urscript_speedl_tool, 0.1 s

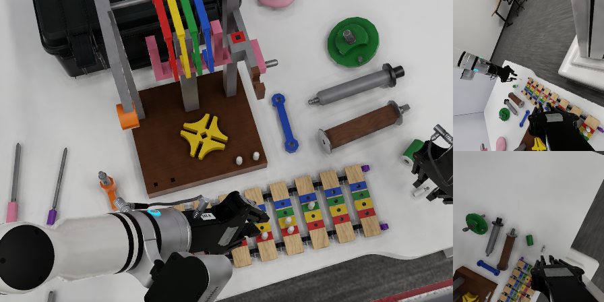R 264 764 226, -9 100 0, 68 6 -73, 19. L 32 730 169, 66 71 26, -47 65 -60, 18. Camera 822, 0 94 34, 100 0 0

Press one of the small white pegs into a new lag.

speedl(in_tool([0.002, 0.002, 0.006, -0.03, 0.06, 0.13]), a=5) # right
rq_move(176) # right
speedl(in_tool([0.009, -0.005, -0.002, 0.03, 0.04, 0.22]), a=5) # left
rq_move(187) # left
